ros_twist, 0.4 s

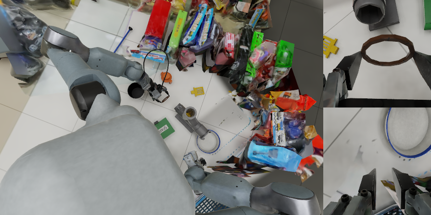R 231 -212 139, 32 -3 -95, 94 -8 32, 23. L 247 219 129, 32 -59 -74, -94 -12 -31, 67. Camera 109 29 1191, 8 14 -99, 86 -51 0

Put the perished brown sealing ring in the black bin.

right_twist: {linear: {x: 0.000, y: 0.000, z: 0.000}, angular: {x: 0.00, y: 0.00, z: 0.00}}
right_gripper: {position: 0.023}
left_twist: {linear: {x: -0.084, y: 0.106, z: 0.030}, angular: {x: 0.41, y: 0.22, z: -0.01}}
left_gripper: {position: 0.027}
